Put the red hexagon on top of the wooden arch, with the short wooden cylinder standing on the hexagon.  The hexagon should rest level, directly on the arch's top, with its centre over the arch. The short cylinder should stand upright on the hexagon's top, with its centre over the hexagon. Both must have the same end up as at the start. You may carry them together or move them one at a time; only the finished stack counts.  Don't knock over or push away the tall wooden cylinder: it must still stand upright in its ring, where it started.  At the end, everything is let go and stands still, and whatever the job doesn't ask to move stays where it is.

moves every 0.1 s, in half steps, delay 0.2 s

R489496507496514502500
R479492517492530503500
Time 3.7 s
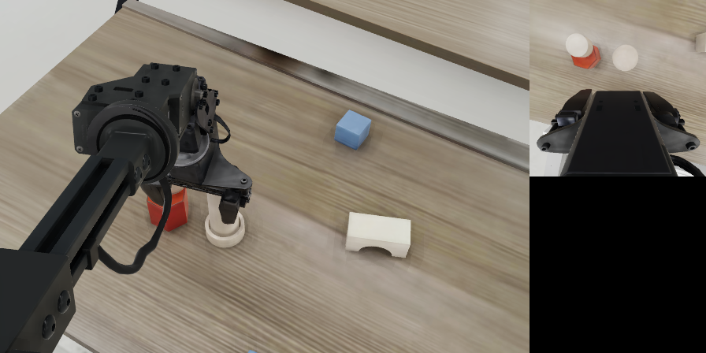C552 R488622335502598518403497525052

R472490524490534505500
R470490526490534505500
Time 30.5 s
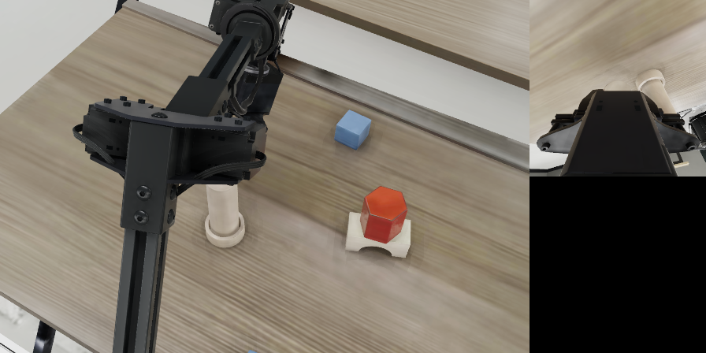C552 R491635359472588461447520583028

R520464503498522472490
R520466501500522472490
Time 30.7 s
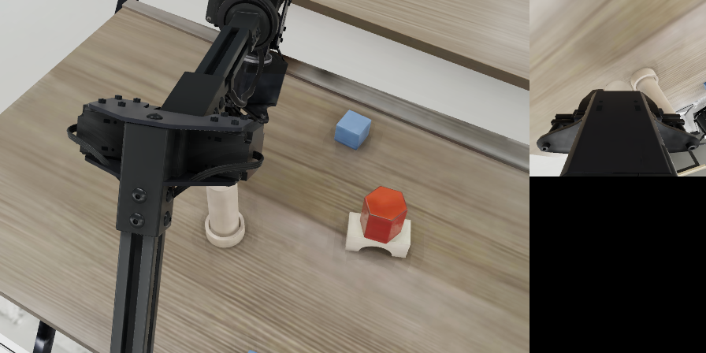C552 R493633360477589461455525586028

R520468499500522472490
R520470497498522472490
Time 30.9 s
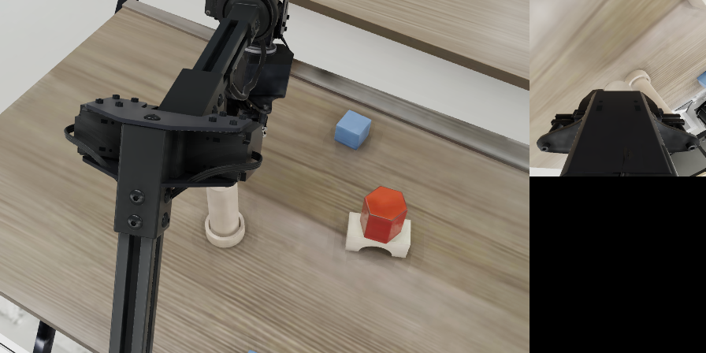C552 R496631360483591461465531588028

R522472496498524472490
R521472493500524472490
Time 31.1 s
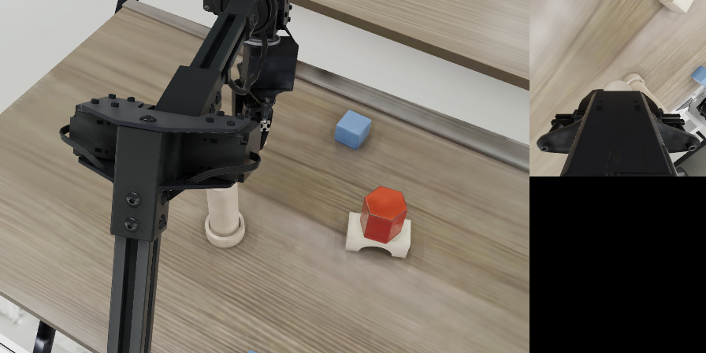C552 R499628359490592461476536590028

R521472491500522472490
R523474490498522472490
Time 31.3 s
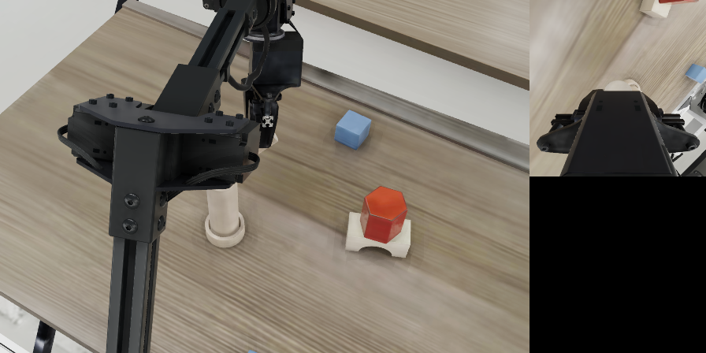C552 R501627358497592460488540591028

R521476487498524472490
R523478486498524472490
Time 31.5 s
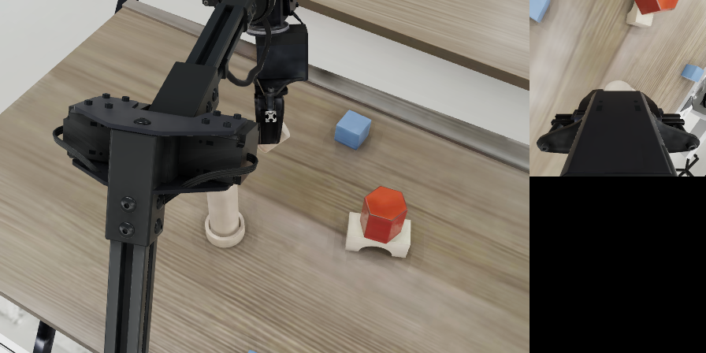C552 R504625358504591459499541591028

R523476484498524472490
R521478481496524474490
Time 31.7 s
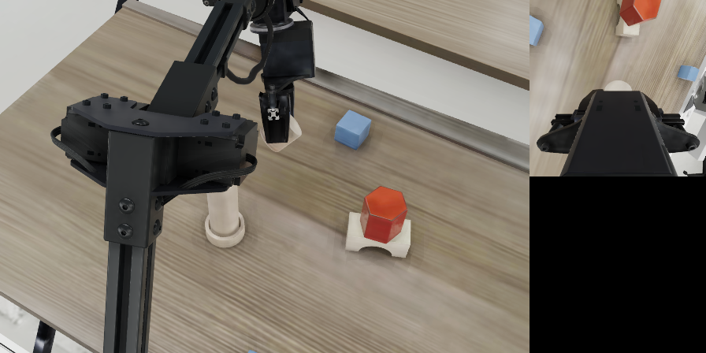C552 R508622356512590457515541590028

R523480482496524474490
R523480482498524472490
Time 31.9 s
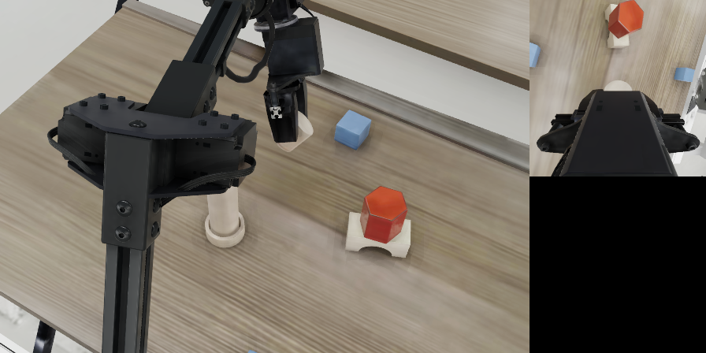C552 R510621355516588455523541588028

R523482482498524472490
R524482480498524472490
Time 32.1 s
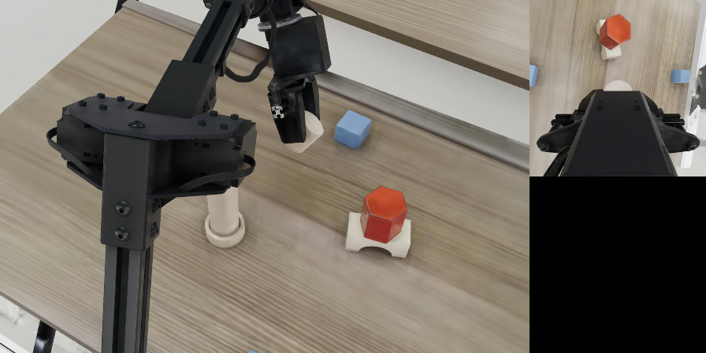C552 R513620353523584451537539584028

R525484480496524472490
R525484480496526472490
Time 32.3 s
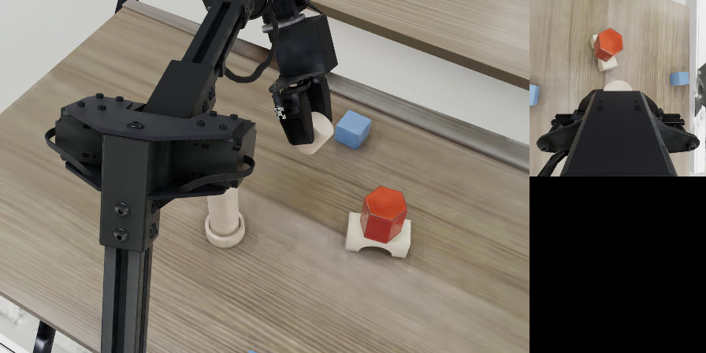C552 R515619352528581448547535581028

R527486480498526472490
R529490480496526474490
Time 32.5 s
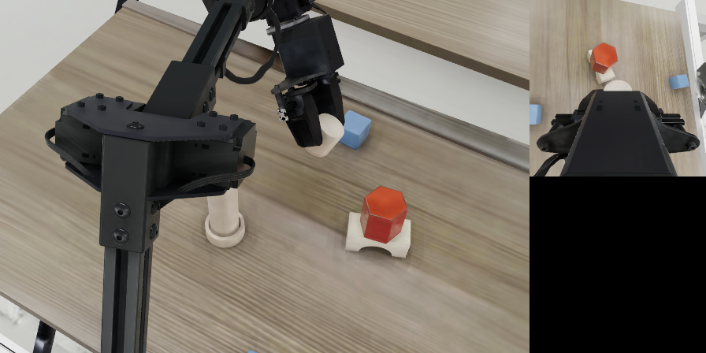C552 R517617350532578445555532577028

R529492480496526472490
R529498480496526472490
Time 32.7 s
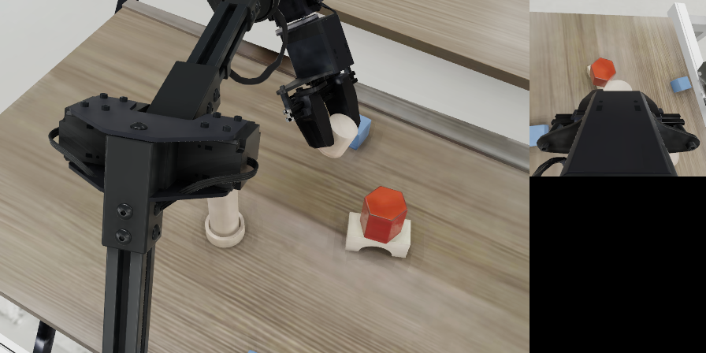C552 R520616348535574442565526572028

R527502480496526472490
R529506480496526472490
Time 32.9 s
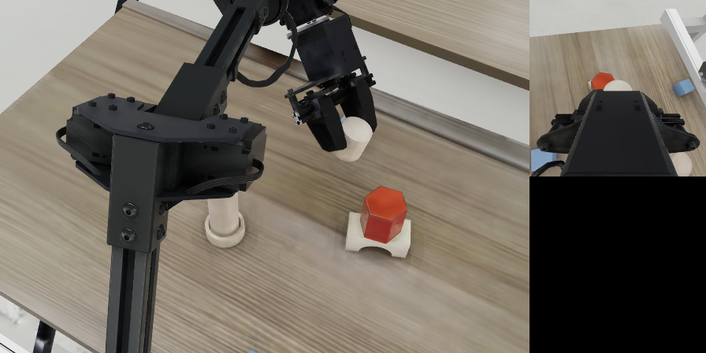C552 R523615347538569438573519565028

R527510482496524474490
R521518483497516484490
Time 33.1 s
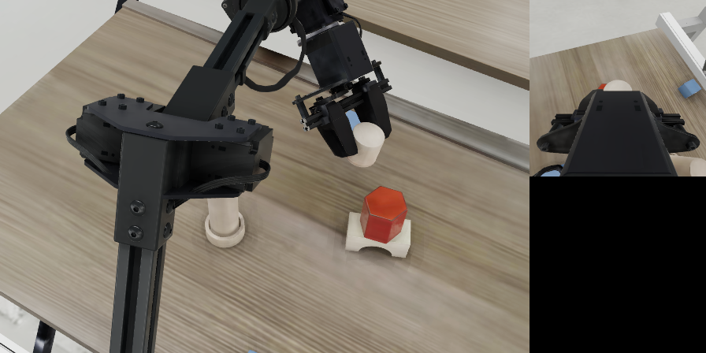C552 R526615345539564434580511559028

R515520485498510494490
R513518489500506496490
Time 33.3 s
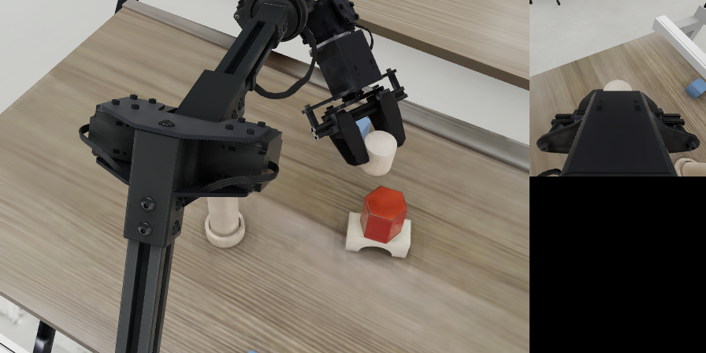C552 R529617343540560430585505553028

R511516491
R509510493
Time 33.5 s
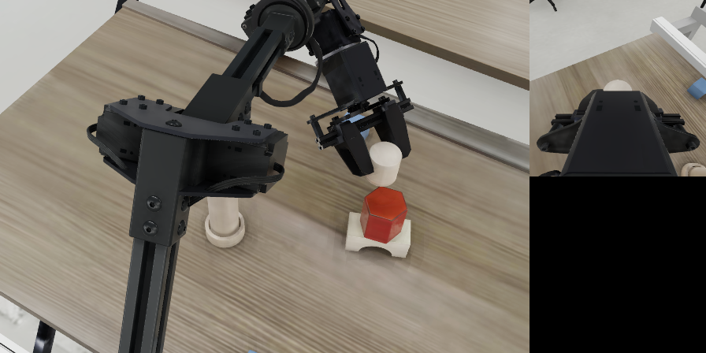C552 R530619342539558428586504550028

R504510496
R502512498
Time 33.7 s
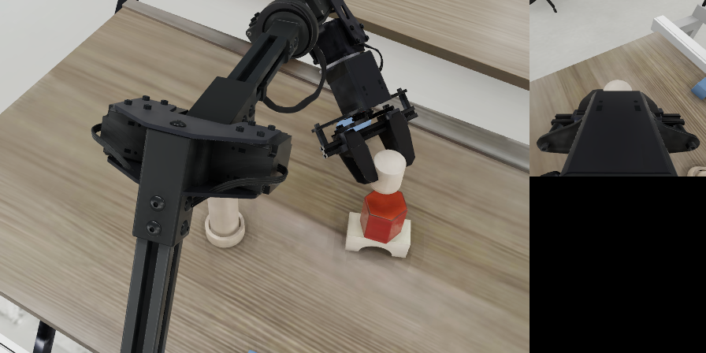C552 R531620341539558428586504550028

R500514496
R500514496
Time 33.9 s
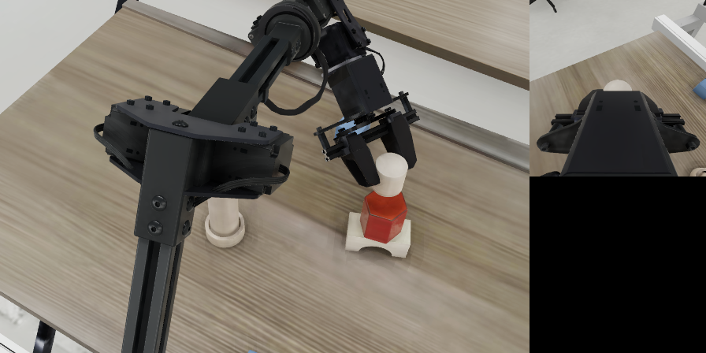C552 R531621341539558428587504550028

R500508498
hold
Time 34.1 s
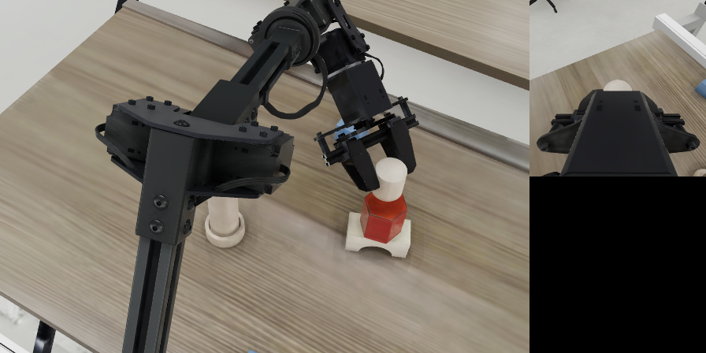C552 R531623341540557428586503550028

hold
hold
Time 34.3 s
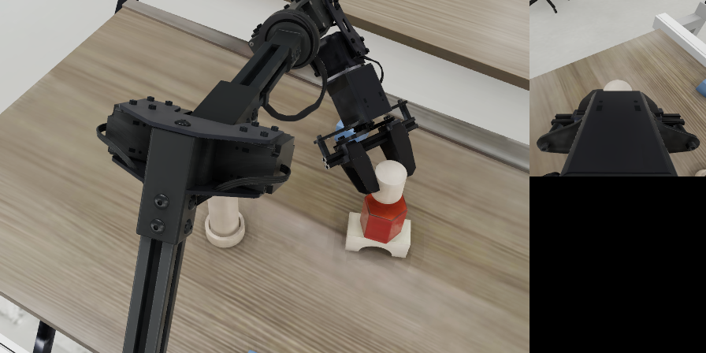C552 R531623341540557428586503550028

hold
R500506498
R500512496
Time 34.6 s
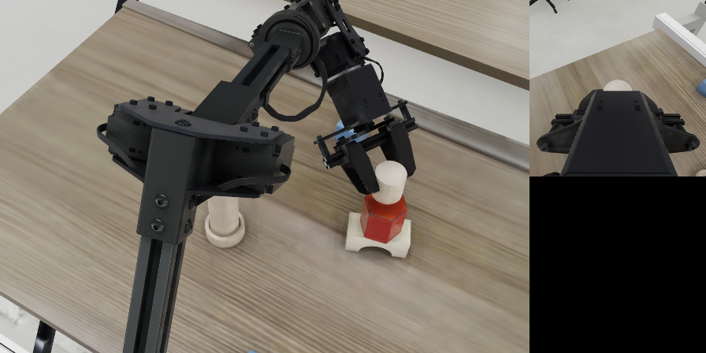C552 R531623341539557428587503550028

R500512496
R498512498
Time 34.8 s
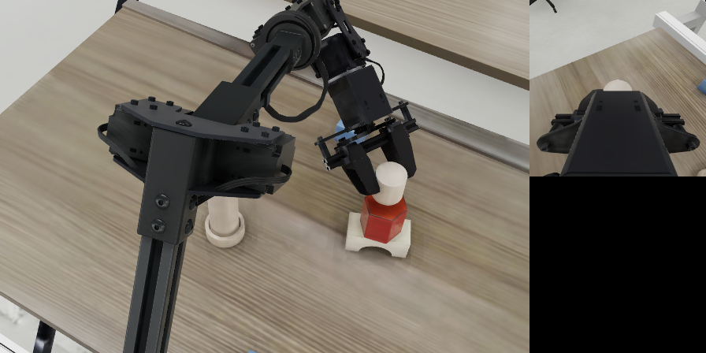C552 R532624341539557428587503550028

R498514498
R500512500
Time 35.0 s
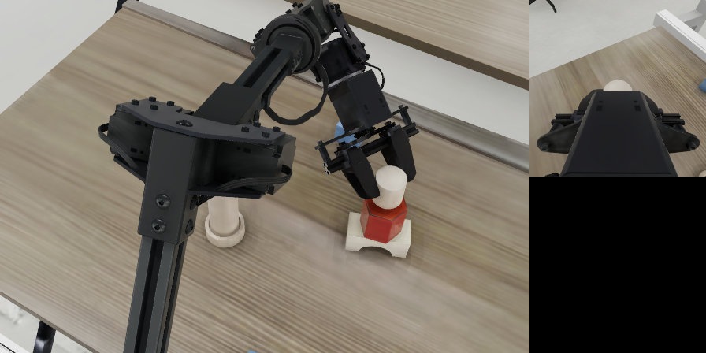C552 R532625341539558428587502550028

R500506500
hold
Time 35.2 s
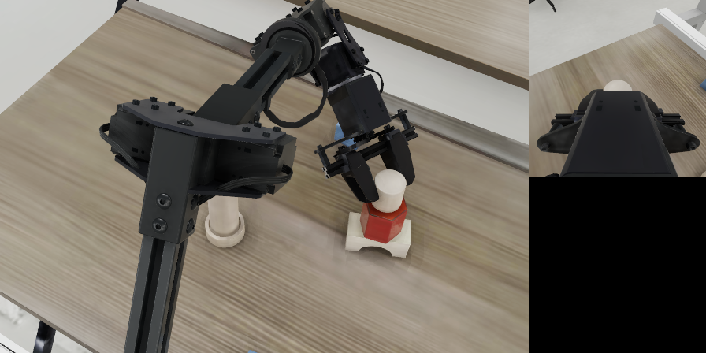C552 R532627341539557428587503550028

hold
hold
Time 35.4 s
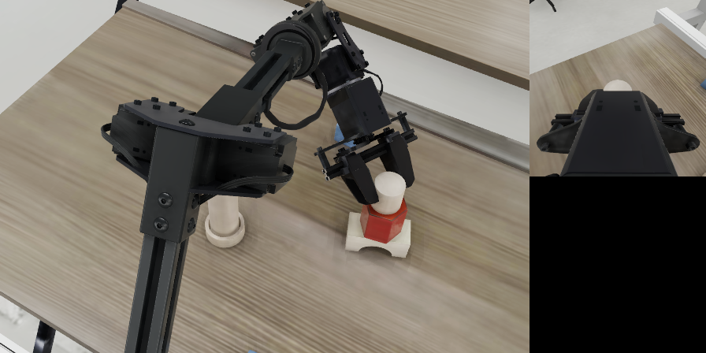C552 R532627341539557428587503550028

R498500500500502500524
R500500500500502500524
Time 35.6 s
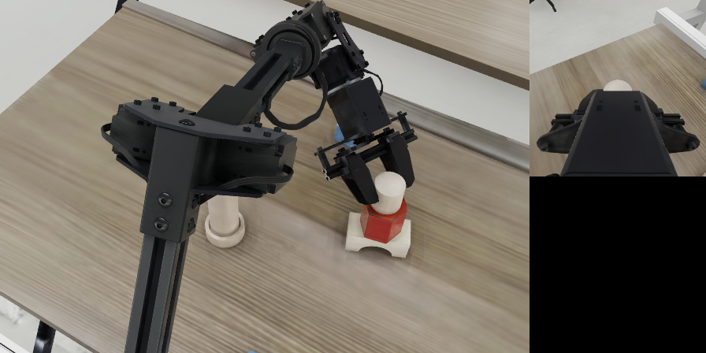C552 R532627341539557428587503550028

R500500500500500500516
hold
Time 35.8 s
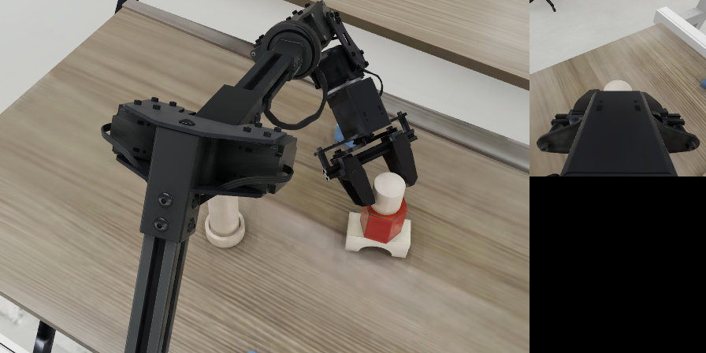C552 R532627341539558428587503549042

hold
hold
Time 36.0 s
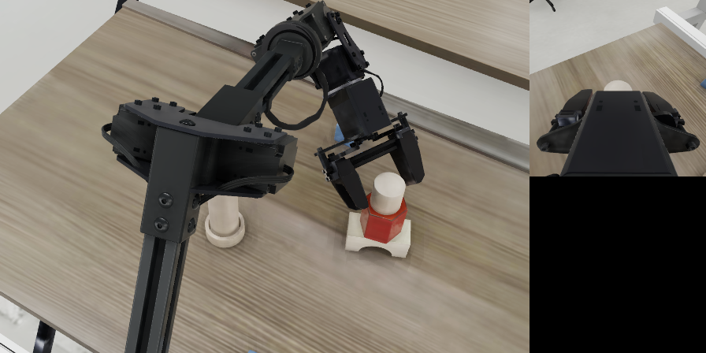C552 R532627341539558428587503549051

hold
R496484506
R493470510
R493448518
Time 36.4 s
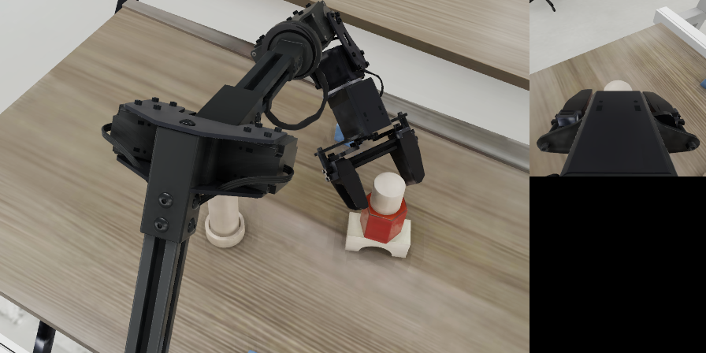C552 R532627341539557428587503549051

R490432523
R490440521
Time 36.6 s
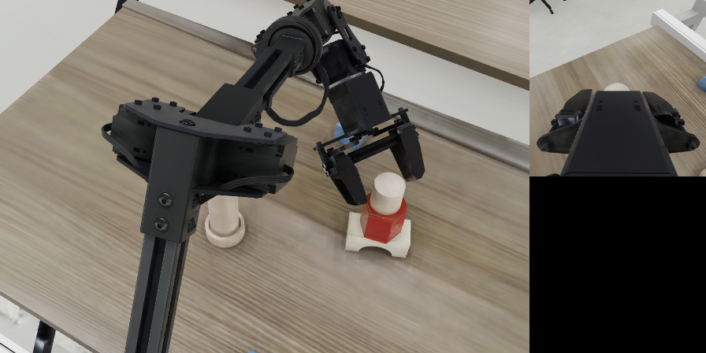C552 R531624341537557427588503547051

R493454518
R493474512
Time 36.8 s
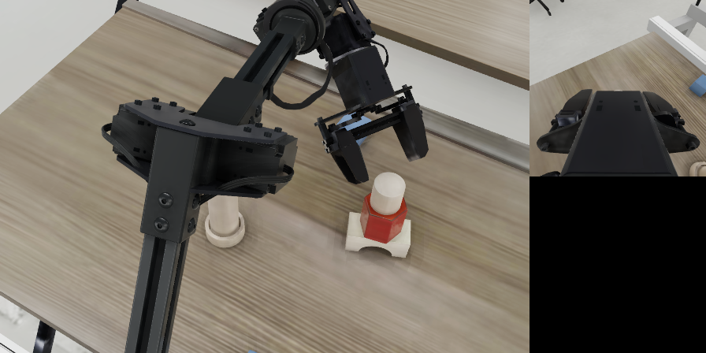C552 R531617343536557426589503546051

R495490508
R498494504
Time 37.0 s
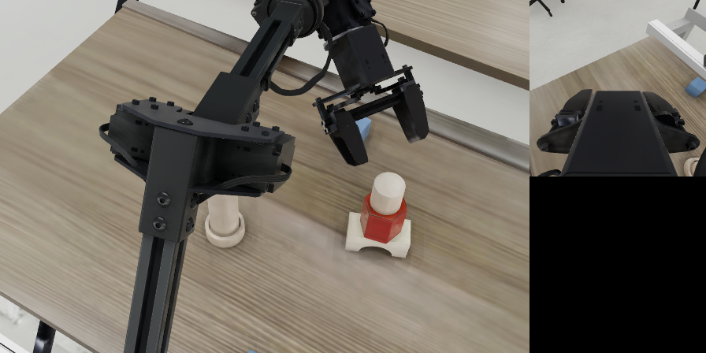C552 R530614344536557427589503546051

R498494502
R498494502
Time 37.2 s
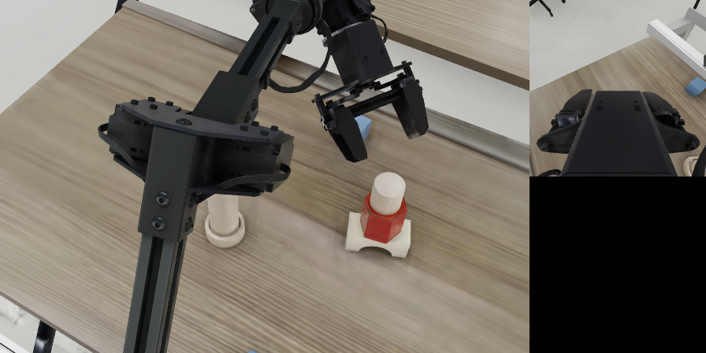C552 R530614344537558427589502546051

R498494504
R498496504
hold
